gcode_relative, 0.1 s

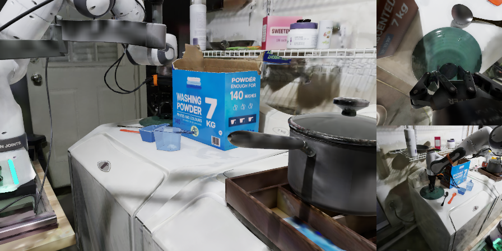R 621 146 29, -3 0 -100, -67 74 2, 55. Camera -10 -1000 307, 53 81 -24, 84 -55 0

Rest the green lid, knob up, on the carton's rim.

G91 G1 X0.0 Y0.0 Z0.0 A-0.2 B0.0 C-0.2 S14.6
